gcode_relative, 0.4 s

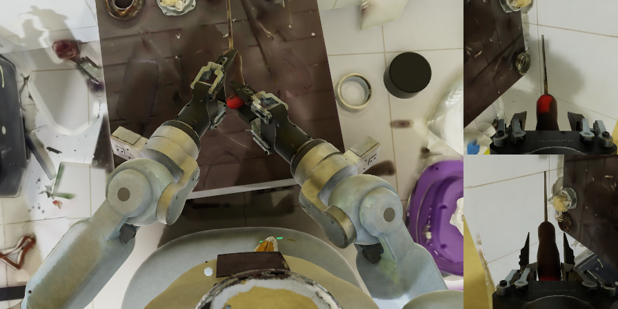R 374 0 665, 69 56 -46, -55 0 -84, 33. L 426 1 633, 73 -48 -48, 54 -1 84, 59. Camera 121 20 1674, 15 -1 -99, -6 -100 0

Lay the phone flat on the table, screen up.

T1 G91 G1 X-25.8 Y-32.5 Z-18.5 A0.1 B-4.7 C-0.4 S0.0
T2 G91 G1 X-10.3 Y42.0 Z-0.5 A1.4 B0.7 C-0.2 S60.1
